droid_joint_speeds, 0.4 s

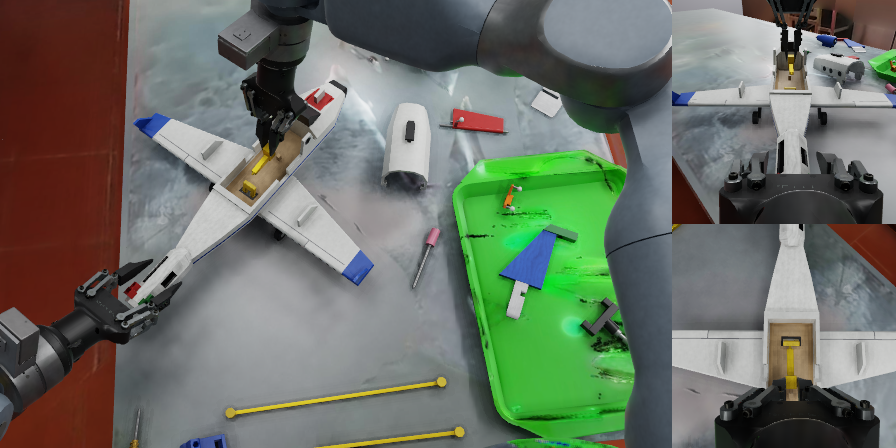R joints -144 -74 100 53 32 2 -77, 588 -48 113, -14 22 -97, 86 52 0, 12. L joints 3 -13 56 -105 -61 1 24, 470 156 85, 44 -75 -50, -86 -51 0, 54. Camera 113 41 900, 38 -16 -91, -38 -92 0

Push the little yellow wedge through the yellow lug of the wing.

[0.00, 0.00, -0.10, 0.03, 0.05, 0.01, 0.09, 1.00, 0.00, 0.00, 0.00, 0.00, 0.00, 0.00, 0.00, 0.47]
